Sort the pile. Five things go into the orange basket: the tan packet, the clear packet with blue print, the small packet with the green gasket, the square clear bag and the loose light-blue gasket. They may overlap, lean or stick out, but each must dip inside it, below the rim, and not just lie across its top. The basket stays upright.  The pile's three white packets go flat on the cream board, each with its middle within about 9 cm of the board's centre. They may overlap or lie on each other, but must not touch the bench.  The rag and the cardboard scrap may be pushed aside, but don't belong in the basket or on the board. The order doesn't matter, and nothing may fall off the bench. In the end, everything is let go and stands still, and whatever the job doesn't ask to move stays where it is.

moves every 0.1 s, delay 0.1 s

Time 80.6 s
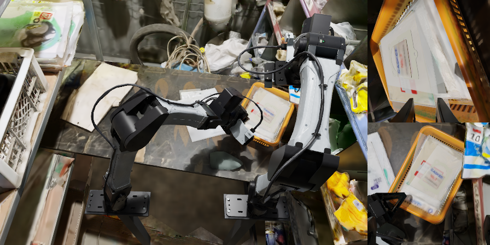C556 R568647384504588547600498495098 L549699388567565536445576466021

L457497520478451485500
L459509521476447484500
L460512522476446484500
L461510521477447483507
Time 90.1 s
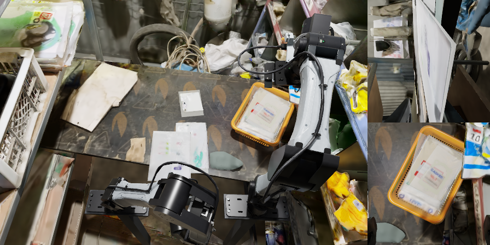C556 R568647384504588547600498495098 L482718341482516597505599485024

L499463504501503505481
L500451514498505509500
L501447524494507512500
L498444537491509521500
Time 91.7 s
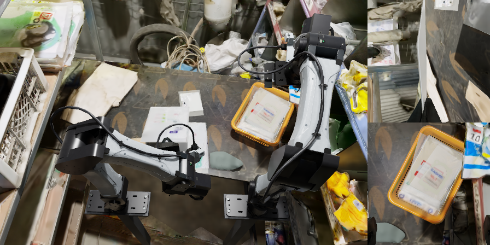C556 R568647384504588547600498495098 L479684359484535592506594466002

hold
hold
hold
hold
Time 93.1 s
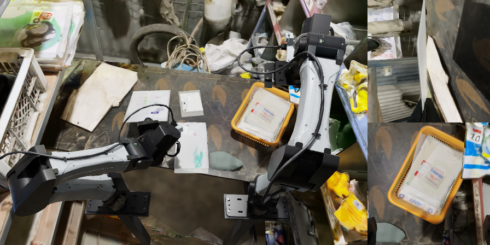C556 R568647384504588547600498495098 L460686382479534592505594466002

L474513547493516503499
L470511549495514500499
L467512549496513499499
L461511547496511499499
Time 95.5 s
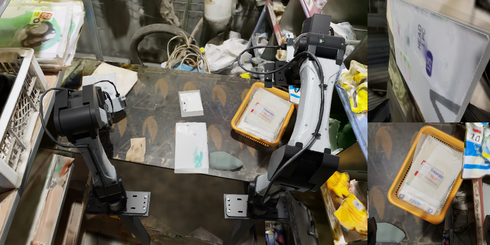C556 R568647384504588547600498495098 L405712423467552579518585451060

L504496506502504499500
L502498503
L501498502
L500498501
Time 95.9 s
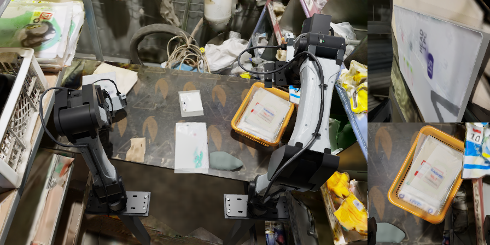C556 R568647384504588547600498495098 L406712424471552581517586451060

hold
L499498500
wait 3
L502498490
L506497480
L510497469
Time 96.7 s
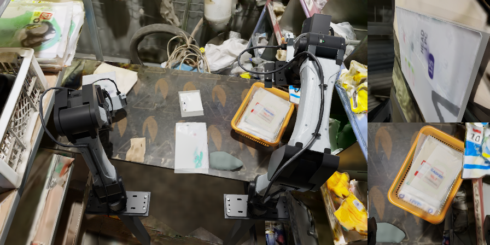C556 R568647384504588547600498495098 L406711424472551581517586452060

L512496464
L510478469500497499500
L508463473500494497500
L523465472499487490500
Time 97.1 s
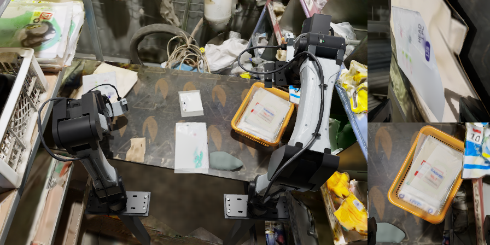C556 R568647384504588547600498495098 L409708415472553580518585450060

L540477470498481482500
L556494471496480476500
L558498474497478474500
L562496479497478474500
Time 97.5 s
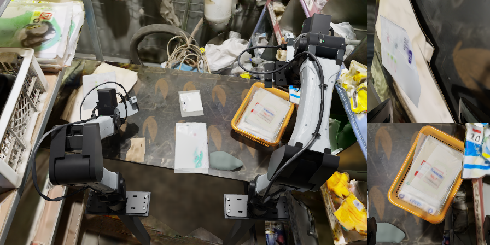C556 R568647384504588547600498495098 L425705404474568569536573442060

L565495480497479473500
L568493480496479472500
L570493478494480472500
L572495477492481472505
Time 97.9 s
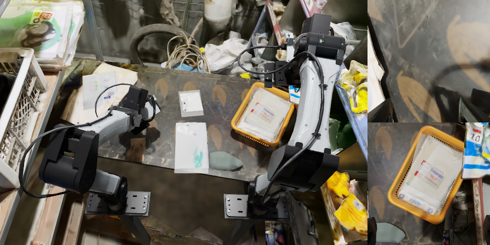C556 R568647384504588547600498495098 L448706394485582556558553438060

L573500474489482473505
L573507471487483473505
L574512470485484473500
L572518468484485475500
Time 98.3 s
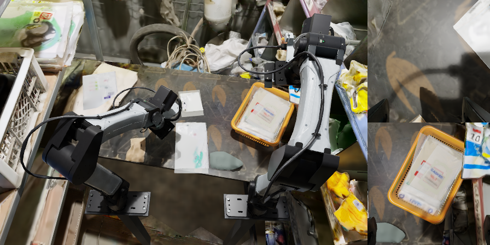C556 R568647384504588547600498495098 L472706386500590543575529440066

L570521466483486477500
L560525470485489482506
L552527476488492485506
L530528485494497493506
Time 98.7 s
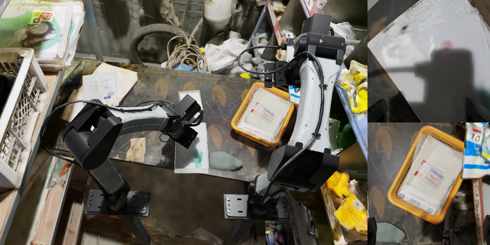C556 R568647384504588547600498495098 L493714377516594530583504445071

L513528491498501499500
L500520493
L493516489498501504500
L491512488498501504500
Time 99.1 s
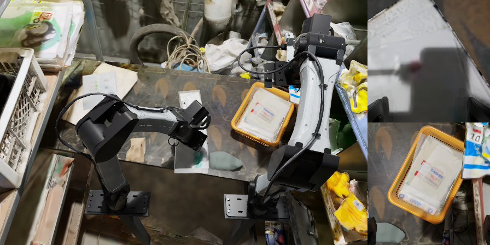C556 R568647384504588547600498495098 L501719377522593529584497446075

L492510489498501504500
L492510489498501504500
L492510489498501504500
L494508491498501503500
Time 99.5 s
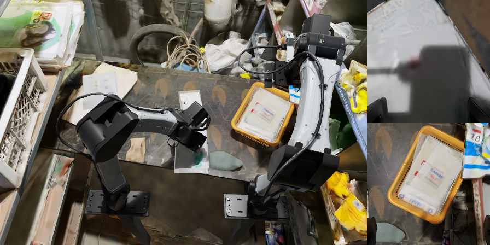C556 R568647384504588547600498495098 L500720376521594528584498445075

L496505495
L496505495
L496505495
L496504496
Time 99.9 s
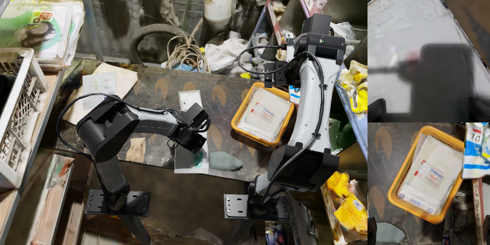C556 R568647384504588547600498495098 L500721376520594528583499445075

L496504496
L496504496
L496504496
L497504497
L497504497
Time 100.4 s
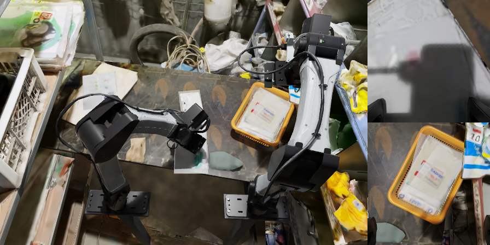C556 R568647384504588547600498495098 L499721375520594528583499445075

L497504497
L497504497
L497504498
L497504498
L497504497
L497504498
L497504498
L497504498
L489504483499497501500
L481504469500495501500
L480490478510494499500
L483476496521495496500
L486463503534498507500
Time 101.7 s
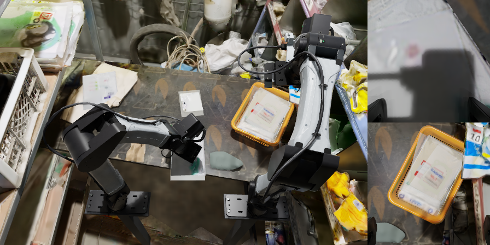C556 R568647384504588547600498495098 L494720367521592532584500446075

L490450505545501518500
L499446499548503523491
L501447495547503523491
L509451488544505519485
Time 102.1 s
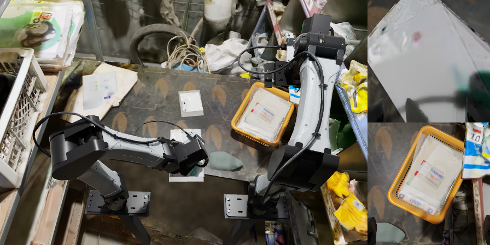C556 R568647384504588547600498495098 L490714359507580560571538441069

L521453482540507514489
L526465472535510512486
L528476463529511511490
L526492456525513512489
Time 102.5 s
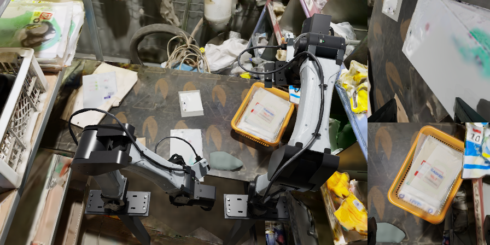C556 R568647384504588547600498495098 L488707349494554584535580451050

L525504451520513512493
L523518461518509502493
L521528472516505492500
L517533485514503494500
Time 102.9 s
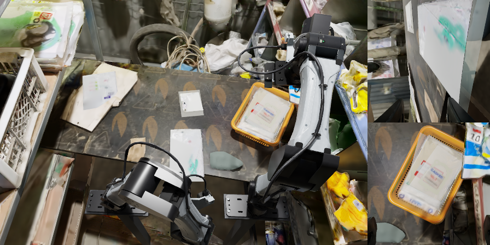C556 R568647384504588547600498495098 L490711335497528596500596472039

L516534490513503499500
L516523493507503497500
L515512494502503493500
L516503493498502491500
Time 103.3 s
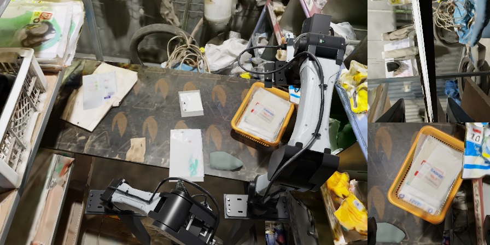C556 R568647384504588547600498495098 L489720334497513599492599487038

L516502494498502492500
L515501494498502492500
L514501494498502493500
L511501496499502494500
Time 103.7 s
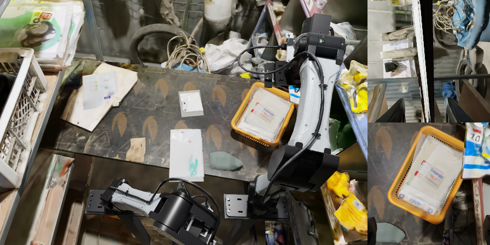C556 R568647384504588547600498495098 L491720333498513599496599487038

L507500498499501497500
L504500499
L502500499
hold
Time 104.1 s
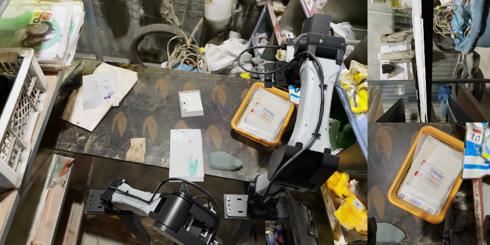C556 R568647384504588547600498495098 L493721332500514599499599486038

hold
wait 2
L505498513501503502500
L509496525502507505500
L506496536502505505500
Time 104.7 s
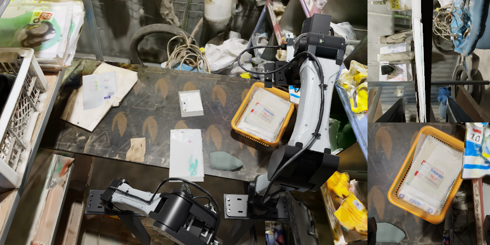C556 R568647384504588547600498495098 L494721333502514599500599486038

L501493540502502505500
L498489526501500502500
L495486512500498501500
L495486503500498499481
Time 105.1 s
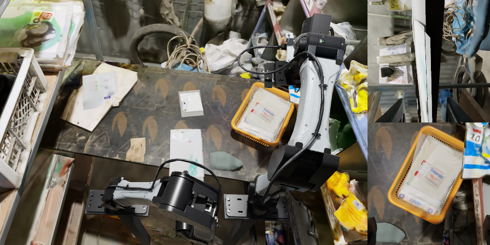C556 R568647384504588547600498495098 L495721343501514599499599486038

L495486501500498499481
L495474502499499501473
L496461503499500504481
L497449510496502511500
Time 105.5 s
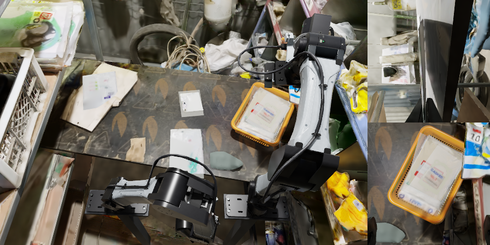C556 R568647384504588547600498495098 L495714343501514599498599486003

L497446518494503518500
L495448527491504525500
L493454531489505532500
L492457531490502515499
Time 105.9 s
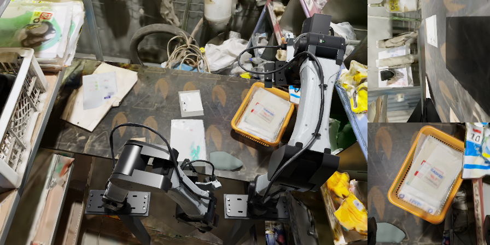C556 R568647384504588547600498495098 L496697348502525597496597475002

L492459530492497495499
L492475520495497494499
L492492510497499502499
L494505504498500507499
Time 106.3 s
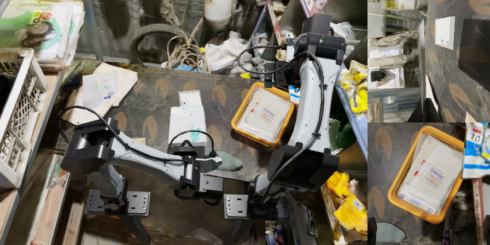C556 R568647384504588547600498495098 L496683356502532595503595468002

L495506503499500505499
L495505503499499504499
L495505503499499503499
L495504502
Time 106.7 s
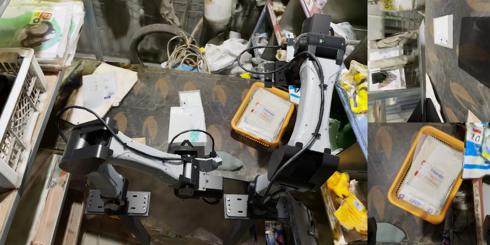C556 R568647384504588547600498495098 L495684356502533594500594467002

L496503501
L498501501
L499500501
hold
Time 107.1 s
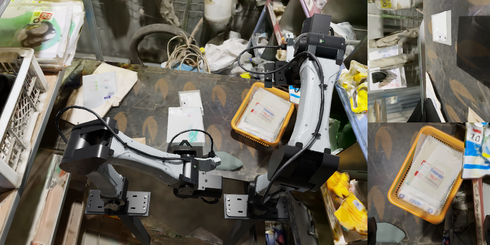C556 R568647384504588547600498495098 L494685357500534594498594466002

hold
hold
L484502511500502510499
L467504522499505520499
L451505533497507525499
